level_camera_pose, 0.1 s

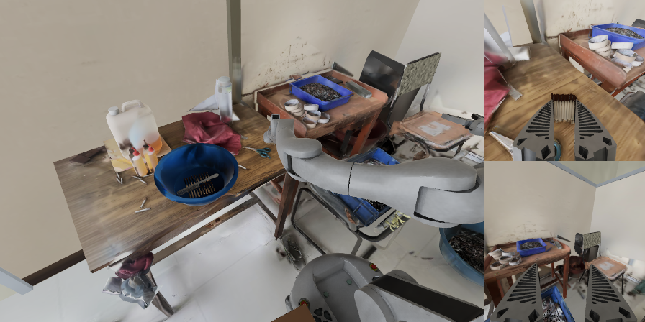R 961 539 881, 2 25 97, 100 -1 -2, 119. L 157 769 1019, -1 69 73, 100 0 2, 52. Camera 792, 0 68 74, 100 0 0
R740635470502525597600499498119 L539692505499569573600500502052

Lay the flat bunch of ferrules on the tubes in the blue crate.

L539692505499569573600500502011
